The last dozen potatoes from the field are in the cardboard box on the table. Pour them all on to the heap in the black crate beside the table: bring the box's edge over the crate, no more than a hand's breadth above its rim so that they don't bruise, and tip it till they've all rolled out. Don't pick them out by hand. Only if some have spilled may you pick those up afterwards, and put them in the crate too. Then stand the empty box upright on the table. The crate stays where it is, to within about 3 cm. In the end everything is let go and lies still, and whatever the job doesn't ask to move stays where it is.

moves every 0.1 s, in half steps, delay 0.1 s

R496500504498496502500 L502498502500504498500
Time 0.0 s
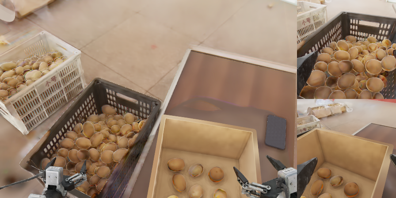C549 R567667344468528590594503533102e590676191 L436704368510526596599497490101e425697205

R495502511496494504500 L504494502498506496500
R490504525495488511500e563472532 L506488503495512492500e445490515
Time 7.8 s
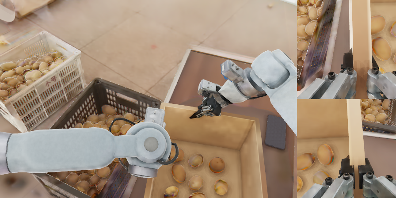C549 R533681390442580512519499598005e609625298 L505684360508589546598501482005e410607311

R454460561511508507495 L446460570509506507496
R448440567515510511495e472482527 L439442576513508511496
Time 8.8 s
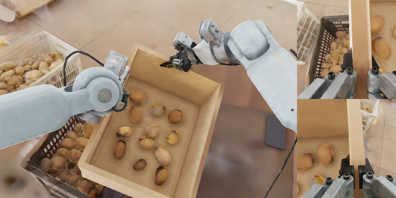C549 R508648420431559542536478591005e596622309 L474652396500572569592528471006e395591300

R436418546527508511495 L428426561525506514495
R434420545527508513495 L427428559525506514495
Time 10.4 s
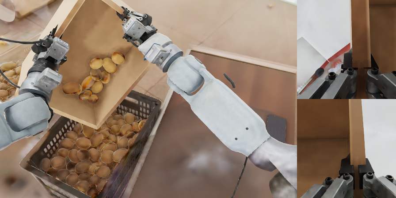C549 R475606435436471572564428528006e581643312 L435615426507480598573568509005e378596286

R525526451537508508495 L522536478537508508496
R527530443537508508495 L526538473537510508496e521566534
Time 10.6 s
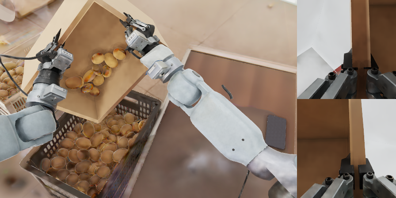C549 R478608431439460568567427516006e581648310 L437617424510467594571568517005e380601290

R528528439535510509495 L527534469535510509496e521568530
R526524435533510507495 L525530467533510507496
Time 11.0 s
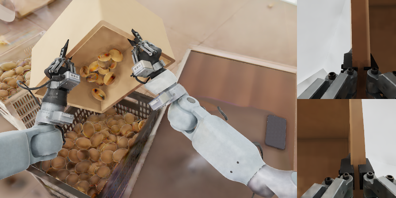C549 R484614419447441560570429492006e584657304 L443621417519445582570566528005e384613296

R507520427526506503495 L510524455526508503496e504564502
R505518425524506504495e499542470 L507522453524508504496e495570490
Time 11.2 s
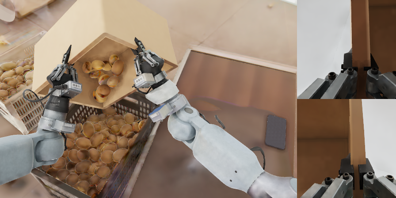C549 R486616412449434556571431483006e584660302 L445623413522438575570564532005e386618297

R499518424522506504495e495542470 L501522450522506502496
R499520426521506506495 L499524452522506502496
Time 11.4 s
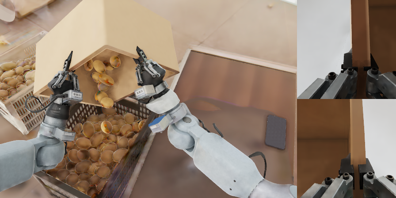C549 R487619406451429551570433475006e585663299 L446625408526432569570562535005e385624297

R495522426522506504495 L497526452524506502496e505562491
R491526431520504502494 L494528454522506502496e500574482
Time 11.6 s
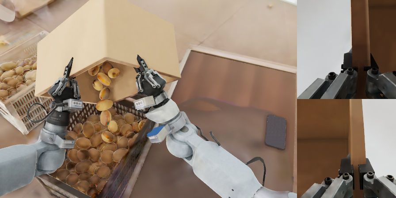C549 R488621399454425547570437467006e585667297 L447627403528427562571560538005e386628296

R488520455512502501494 L489524471512502499496
R488518461510500501495 L490522477510502499496
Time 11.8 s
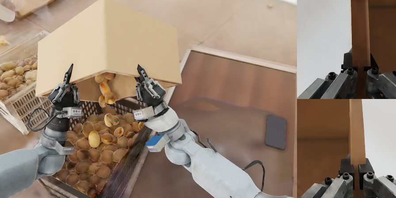C549 R488623393455422543569439462006e584668295 L448629399530423557571557540005e386635295

R490516457512502503495 L494520475514504501496
R488520461512502501495 L490524477512502499496e504566476
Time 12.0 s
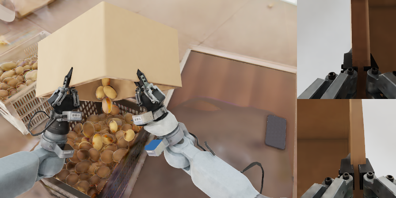C549 R488625390456420540569441458006e584670294 L448630397531421553572556541005e386639293

R487518467510500501495 L490524481508500499496
R490508479 L491516489
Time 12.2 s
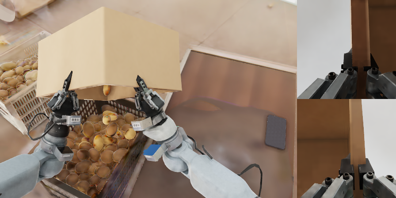C549 R488627387456418538569443455006e583671294 L447632394532419549572554543005e386644291

R490506481504500500495 L493514491504500498496e504536483
R490506477506500499495 L493514489506500497496e506542481
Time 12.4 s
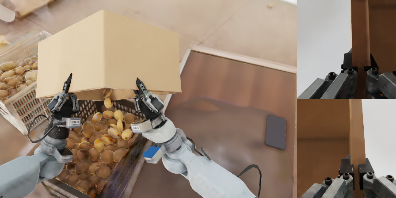C549 R488628386457418537569443454006e583671294 L447632394532418548572554543005e387647290

R490512479e489518489 L491518489504500498496
R490512479504500502495e487518489 L493516489504500500496
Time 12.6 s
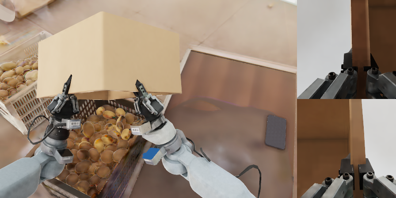C549 R487628385456417536568444453006e582672293 L447633393532417546573553544005e387650289

R490510479506500501495 L493516489506500499496e509532487
R490510481506498501495 L493516491e511538485
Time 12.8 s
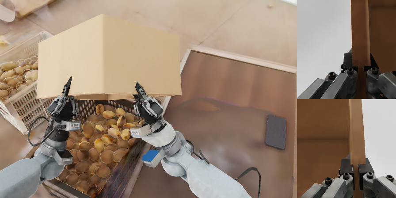C549 R487629383457417535568445451006e582673292 L447634392533417545573552544005e388652288

R490508485 L491516493502500498496
R491504487 L493510495
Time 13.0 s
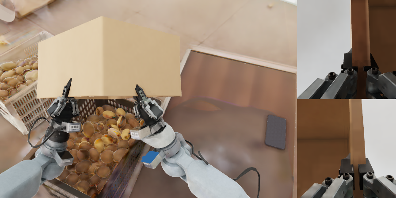C549 R487630382457416533568446451006e581674292 L447635391533416543573552545005e389655287

R493500489e493510493 L496508496
R493500489 L496508496e501510494
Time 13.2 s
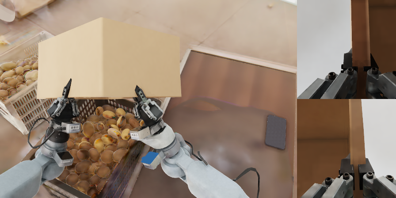C549 R487630382457416533568446450006e581674292 L447635391533416543573551545005e389656287

R491500491 L494508497
R491498491 L494506497
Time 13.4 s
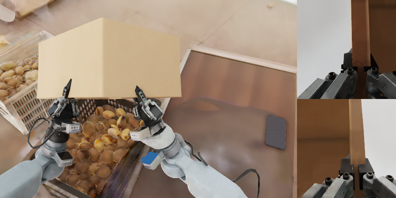C549 R487631382457416533568446451006e580675291 L447635391533416543573551545005e389656286

R495498492 L498504498
R497498494 L500504500
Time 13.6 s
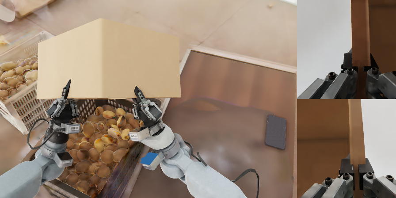C549 R487631382457416533568446451006e580675291 L446635390532416543574551545005e389657286

R498498496
R498498496
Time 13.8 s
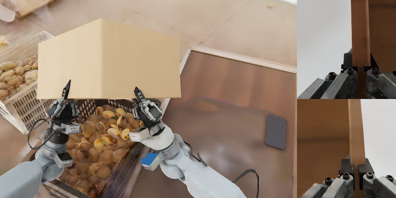C549 R486631381457416533568446451006e580675291 L446635390532416543574551545005e389657286

R498498498
hold
R498488502496500500495 L500496504494498501496
R501478506490500499495 L501488506490498501496
R508458515480500500495 L509470509478500502496
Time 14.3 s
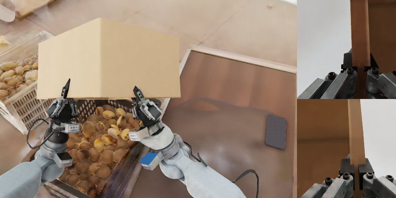C549 R486630382457417535568444452005e581675291 L446635391531417546573552544005e387656285

R512440523470498501495 L515456513468500501496e442484445
R518434522466496501495 L521448506466500499496e442482441
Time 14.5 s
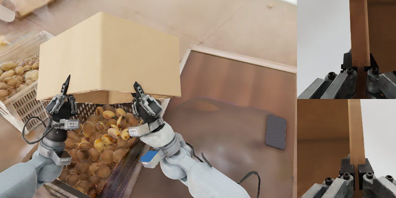C549 R486626385457421543568440458005e585674289 L446632394531422554573557539005e383654282

R522438522464496501495 L524454504464500498496
R528446523464496501496 L530460503462498500496
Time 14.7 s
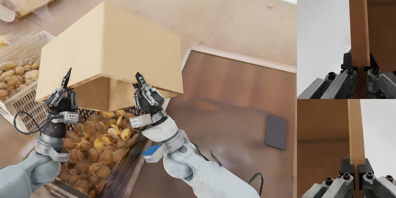C549 R488621388456428554568434468005e590672287 L448628396530430565572561532005e377652276

R531448525464496501496 L534460501464498500496
R533452525464494500496e541478484 L536464499464498498496
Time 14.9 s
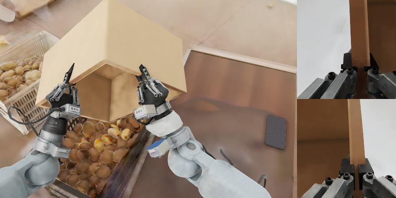C549 R491618391455437563569430479005e595670286 L450625397529441575572565523005e373648273

R535454525464494500496e537476486 L538466496466496497496
R539454524466494499496 L542462496466496497496
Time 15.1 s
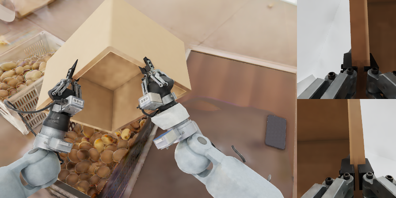C549 R493615395453447571569428491005e599667284 L453623399527453584572567515005e370645271

R537452527466492499496 L542460496466496497496
R537450525466492497496 L543456492466494497496
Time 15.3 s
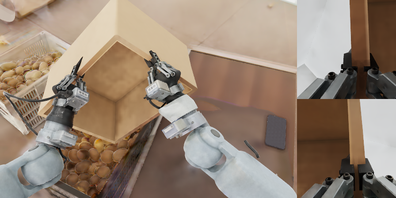C549 R497612398451458577568427504005e602664284 L456622399524465591573568507005e370642272

R539454524466492497495 L545458492466494497496e517494532
R538458522466492497496 L545462490467494495496e529496545
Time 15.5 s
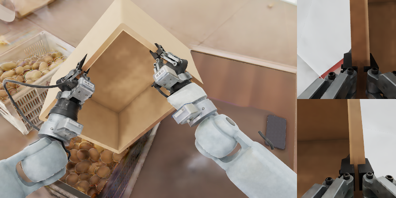C549 R500609401449470580567428516005e606659285 L460619400521479595573568499005e371640274

R538466522465492495496 L545468490467494493496
R534474517472492497496 L541476490474494497496
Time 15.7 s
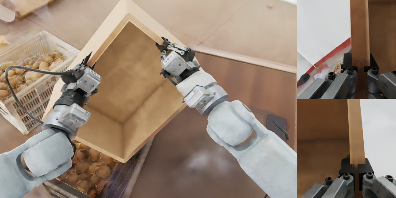C549 R504607403446483582565430528005e608654286 L464618399518492598575565492005e374639279

R527482513480494498495 L535480491480496496496
R525498514478494496495 L531494489480496500496
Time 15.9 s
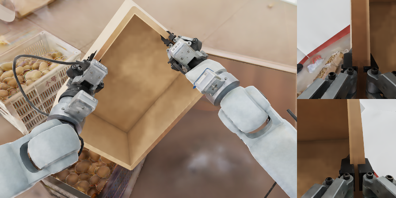C549 R507606405444491582564432537005e610650287 L467616399515502599577562487005e376633285

R525502514476492496495 L533498489480496500496
R529508513474492497495 L539504486478494498496e530394535
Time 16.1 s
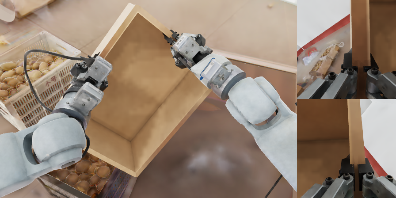C549 R509607406441500581561435544005e611647288 L469617398513511599578560483005e377622288

R531518513471492495496 L541512484476494496496e538406535
R531528511469492493495 L542520482473494495496
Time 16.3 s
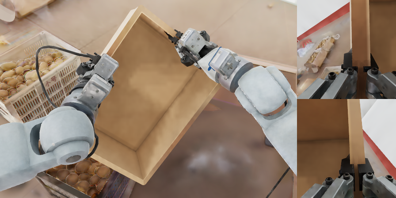C549 R511609407439509579559438553005e611644288 L472619396510521597580556480005e380612292

R531538511467490493495 L542530480471492495496
R533550507467490493496 L544540476469492493496e549452533
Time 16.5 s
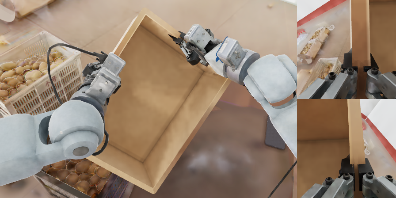C549 R514612407437520575555443561005e612640290 L476623394507531595582552477005e384606295

R532556503467490491496 L546546473471492493496e549452529
R522540502477494494496 L534532481481494494496
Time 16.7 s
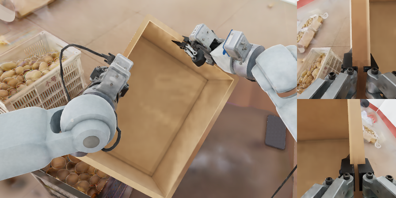C549 R517618407435530569550449570005e612637290 L479628392505543590585546474005e389602299

R522540498479494494496 L530532481483496494496
R522558494475492492496e508468501 L535548470477494492496e534466515
